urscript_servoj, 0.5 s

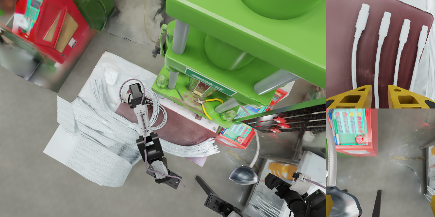R joints -13 77 97 -83 -6 -11, 275 -243 305, 46 1 -89, 0 -100 -2, 94. L joints 45 126 97 -44 -8 -62, 328 566 44, 11 31 -94, 94 28 21, 14. Camera 201 313 1107, 15 8 -99, 47 -88 0
servoj([-0.2216, 1.3437, 1.6893, -1.4547, -0.1056, -0.1882]) # right
rq_move(0) # right
servoj([0.7892, 2.1969, 1.6985, -0.7667, -0.1341, -1.0794]) # left
rq_move(218) # left

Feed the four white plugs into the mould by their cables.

servoj([0.7741, 2.2144, 1.6493, -0.7295, -0.1019, -1.0970]) # left
rq_move(220) # left
